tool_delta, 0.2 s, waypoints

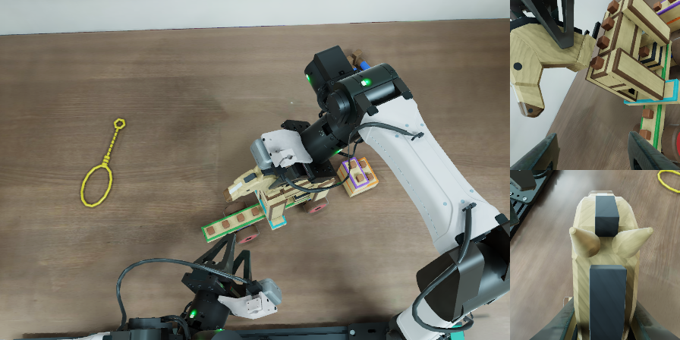R 32 664 238, -65 71 -27, -40 -2 92, 24. L -29 689 121, 35 27 90, 47 78 -42, 43. Camera 896, 0 94 35, 100 0 0

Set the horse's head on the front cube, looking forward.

R496498504501501503476 L500500500500500500499
